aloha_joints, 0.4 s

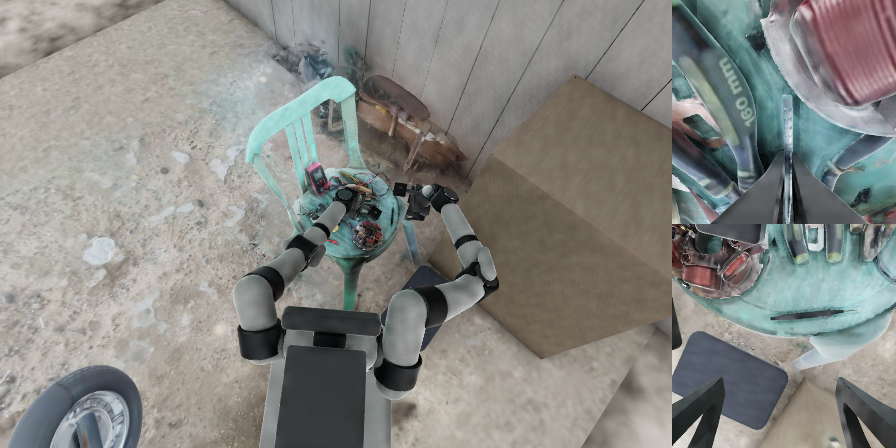R joints -45 45 -41 -80 -2 21 -71, 543 -231 128, 6 34 -94, 99 -15 1, 69. L joints -36 -20 -17 -37 -82 2 -73, 567 -31 12, 3 -3 -100, -93 37 -4, 4. Camera -173 -9 1319, 47 2 -88, 9 -100 2
[-0.626, -0.353, -0.301, -0.637, -1.433, 0.039, -1.282, 0.05, -0.780, 0.785, -0.710, -1.401, -0.037, 0.360, -1.241, 0.77]

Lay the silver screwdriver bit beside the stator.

[-0.718, -0.265, -0.506, -0.613, -1.130, 0.072, -1.236, 0.02, -0.780, 0.785, -0.710, -1.401, -0.037, 0.360, -1.242, 0.78]
